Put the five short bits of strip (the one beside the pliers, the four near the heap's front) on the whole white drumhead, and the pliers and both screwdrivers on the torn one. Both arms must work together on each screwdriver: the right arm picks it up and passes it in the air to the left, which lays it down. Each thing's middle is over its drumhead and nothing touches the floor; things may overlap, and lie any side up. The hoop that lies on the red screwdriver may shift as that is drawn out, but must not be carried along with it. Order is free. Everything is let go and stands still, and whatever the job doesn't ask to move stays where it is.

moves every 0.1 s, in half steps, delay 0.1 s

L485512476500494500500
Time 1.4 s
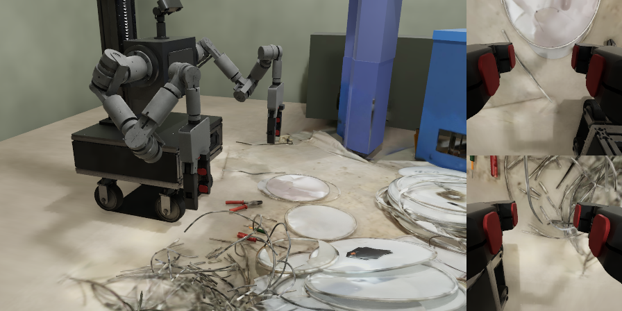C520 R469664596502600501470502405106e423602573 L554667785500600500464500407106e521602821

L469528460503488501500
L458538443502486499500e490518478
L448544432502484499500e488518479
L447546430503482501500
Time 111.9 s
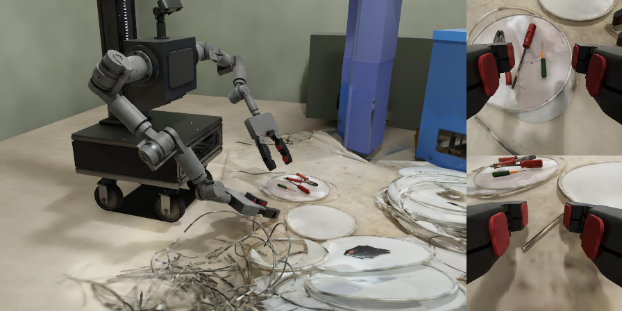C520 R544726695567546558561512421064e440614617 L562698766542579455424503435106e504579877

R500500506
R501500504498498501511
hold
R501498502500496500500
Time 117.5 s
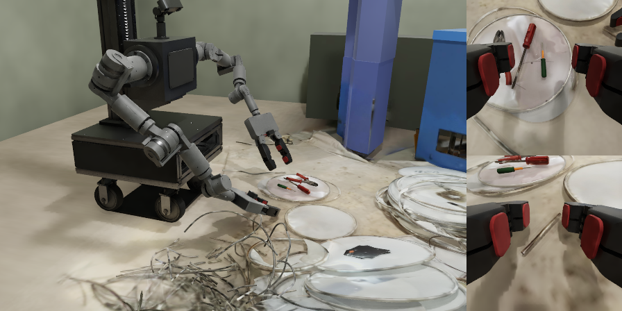C520 R544726697562549561565511425059e443612620 L562698766542579455424503435106e504579877

R500500500500500500507
hold
hold
R500500500500500500506
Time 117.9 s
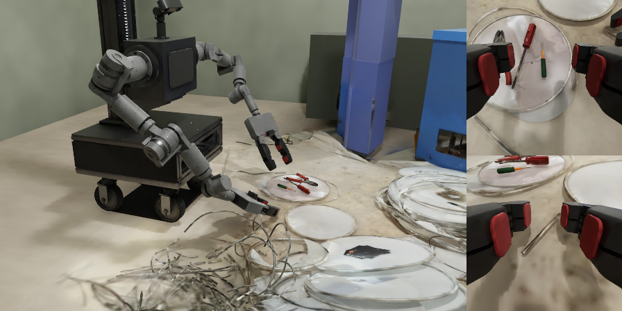C520 R544726697562549561565511425069e443612620 L562698766542579455424503435106e504579877

R500500500500500500510
hold
hold
R500500500500500500507
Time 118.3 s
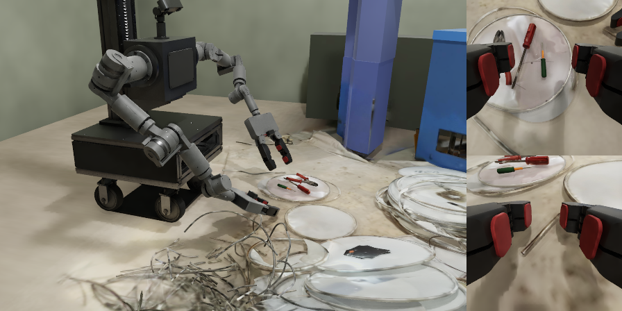C520 R544726697562549561565511425069e443612620 L562698766542579455424503435106e504579877

R500500500500500500507
hold
hold
R500500500500500500508
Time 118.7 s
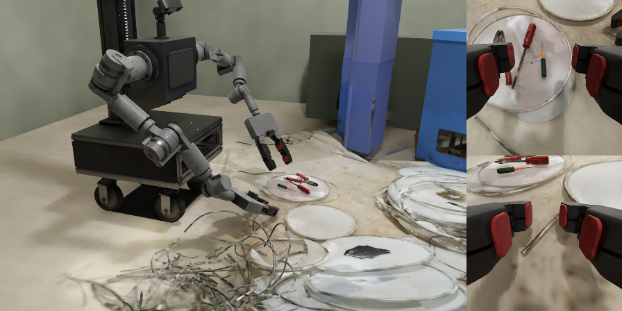C520 R544726697562549561565511425073e443612620 L562698766542579455424503435106e504579877

R500500500500500500505
hold
hold
R500500500500500500511
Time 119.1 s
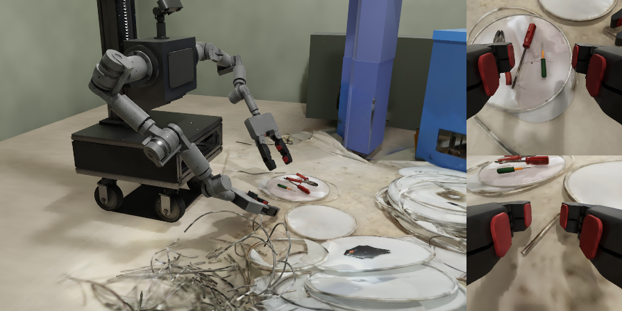C520 R544726697562549561565511425076e443612620 L562698766542579455424503435106e504579877

hold
hold
R500500500500500500508
R500500500500500500505
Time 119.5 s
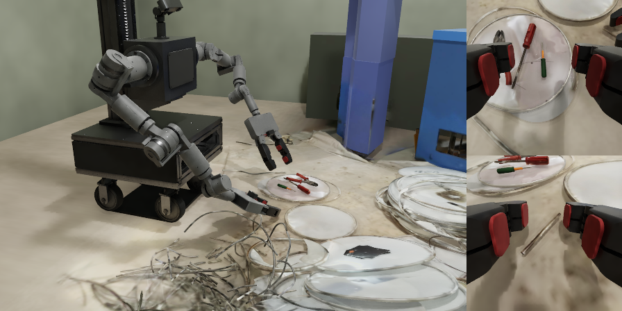C520 R544726697562549561565511425076e443612620 L562698766542579455424503435106e504579877

hold
hold
R500500500500500500510
hold
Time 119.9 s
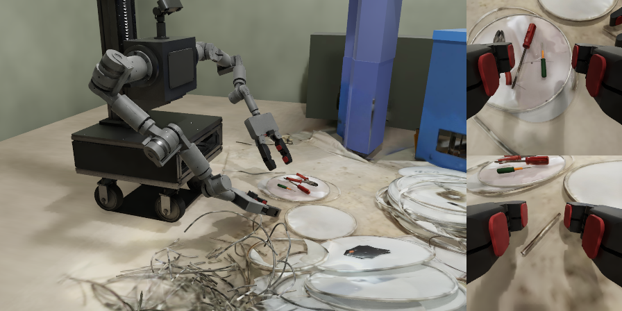C520 R544726697562549561565511425074e443612620 L562698766542579455424503435106e504579877

hold
R502500499500500500507
R500500500500500500509
hold
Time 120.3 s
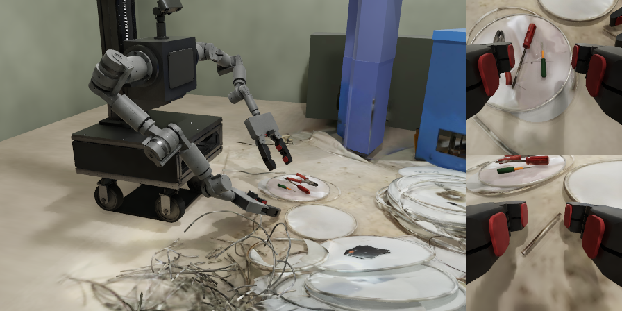C520 R544726698562549561565511425064e443612620 L562698766542579455424503435106e504579877

hold
R500500500500500500507
R500500500500500500505
hold
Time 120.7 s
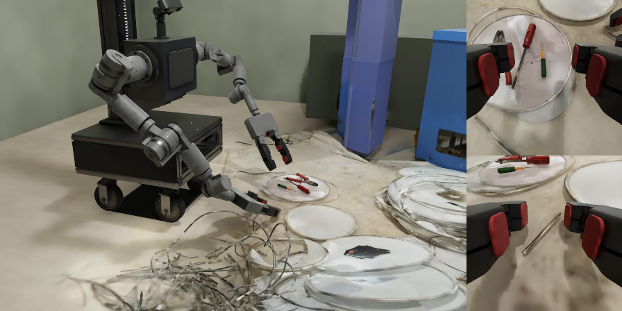C520 R544726698562549561565511425065e443612620 L562698766542579455424503435106e504579877

hold
R500500500500500500511
hold
hold
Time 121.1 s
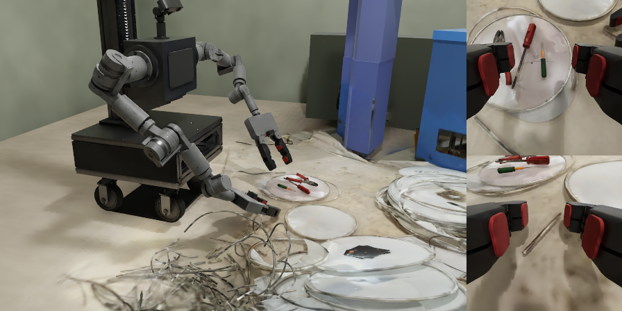C520 R544726698562549561565511425063e443612618 L562698766542579455424503435106e504579877

R501486485499502496540
R503474471497506492540
R504482458495512487509
R502496453494514483506
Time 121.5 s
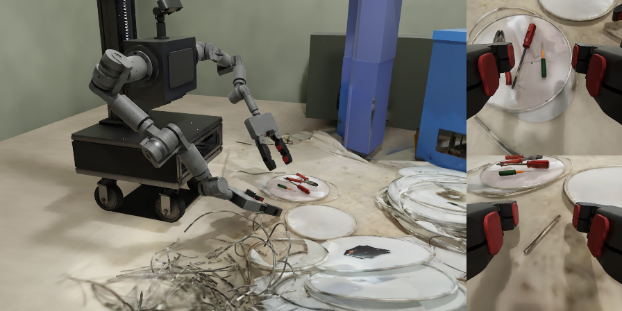C520 R544722694568546558563505422106e441612613 L562698766542579455424503435106e504579877

R500504451495516480500
R496504453495516480500
R496508465495512487500
R500512477497508491500
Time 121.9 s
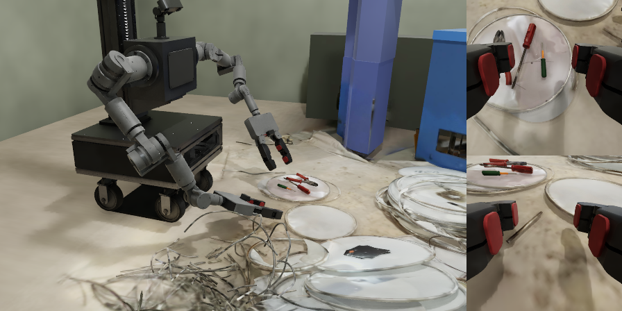C520 R543724685578539549555495417106e432619610 L562698766542579455424503435106e504579877

R500510487498504494500
hold
hold
hold
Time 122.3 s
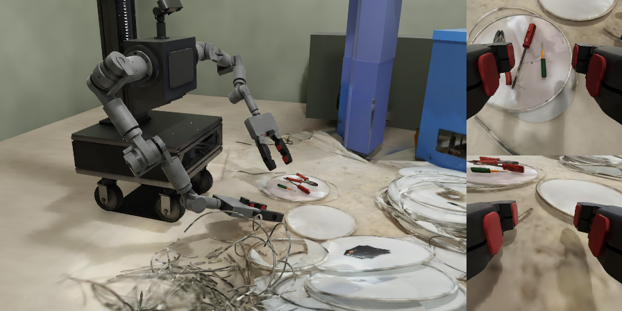C520 R544724682580538546552492415106e429622613 L562698766542579455424503435106e504579877

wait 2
R500504500
R498506501
R498508501
R500506500
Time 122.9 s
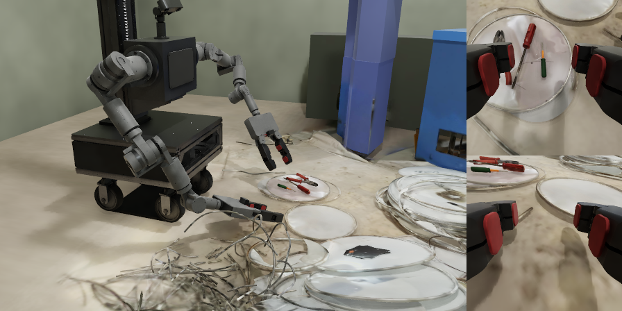C520 R544725682580537546552493415106e429622614 L562698766542579455424503435106e504579877

hold
R490502495
R479502488499500498500
R481504490
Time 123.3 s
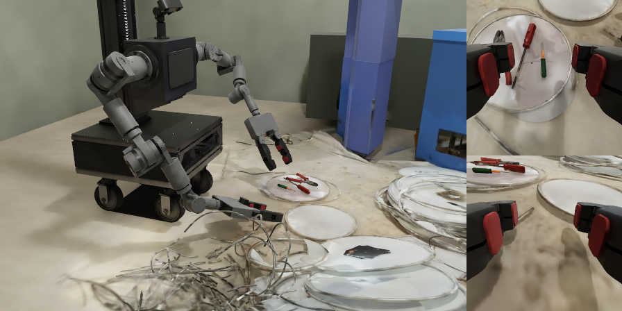C520 R541725682580536547553492415106e428623614 L562698766542579455424503435106e504579877

R481502490501500497500
R478502487
R482502492
R483504489499500498500
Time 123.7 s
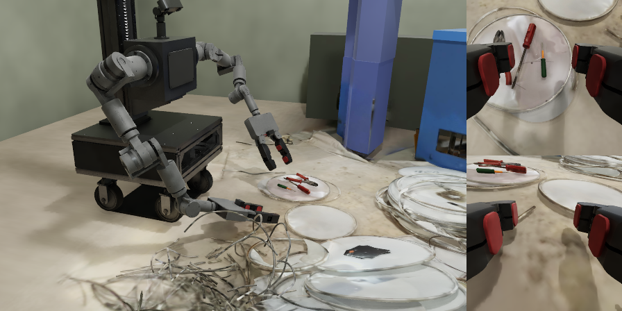C520 R538725680581535547552493415106e425624612 L562698766542579455424503435106e504579877

R478504487
R482504492499500498500
R483502487
R477502489499500496500
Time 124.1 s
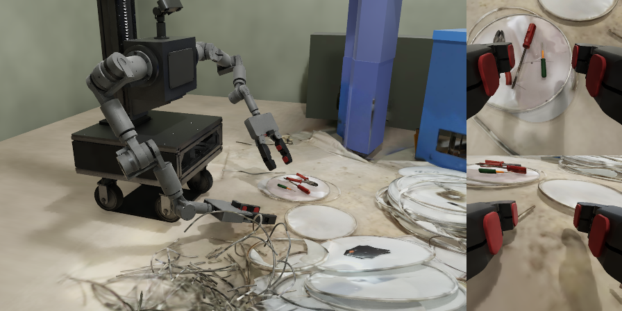C520 R534725678582534547552492415106e423625610 L562698766542579455424503435106e504579877

R481504490
R482502492
R478502487499500498500
R481504490
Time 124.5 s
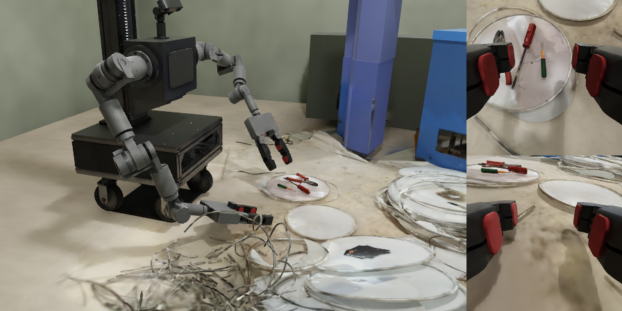C520 R530725675583532547551492415106e420626608 L562698766542579455424503435106e504579877

R482502492
R479502488499498496500
R483504487e488506502
R483504493
